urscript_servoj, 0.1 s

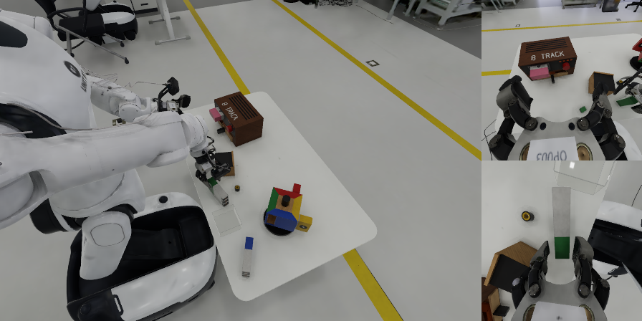R joints -18 -104 -44 -54 166 23 -69, 378 -36 62, 12 -43 -90, -97 -26 0, 47. L joints 112 -42 -62 -119 53 33 2, 399 239 220, 95 -10 -29, -10 -99 0, 120. Camera 281 -559 865, 24 57 -78, 92 -39 0
servoj([-0.3076, -1.8233, -0.7658, -0.9342, 2.8986, 0.4069, -1.2120]) # right
rq_move(155) # right
servoj([1.9577, -0.7313, -1.0778, -2.0713, 0.9223, 0.5833, 0.0328]) # left
rq_move(0) # left

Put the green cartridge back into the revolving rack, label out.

servoj([-0.3719, -1.7917, -0.6688, -0.9141, 2.7964, 0.4266, -1.2592]) # right
rq_move(161) # right
